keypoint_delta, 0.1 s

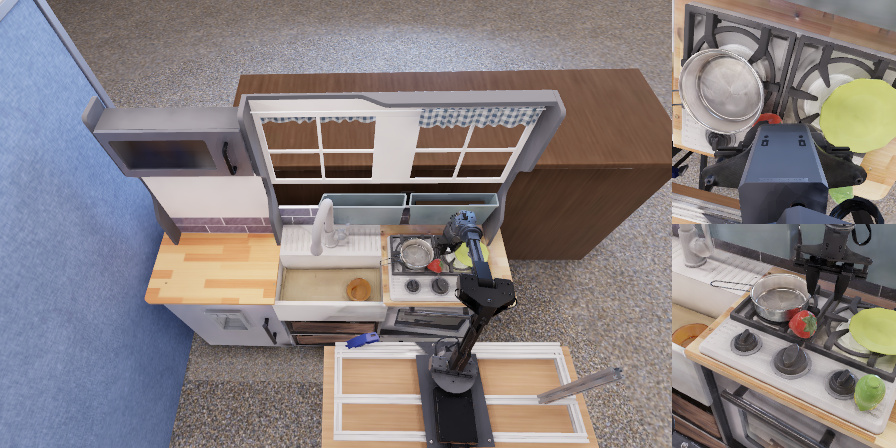R 284 969 525, -8 100 -1, 97 8 23, 29. Camera 1057, -3 84 54, 100 3 0

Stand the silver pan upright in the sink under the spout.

R477505515508501490499500493
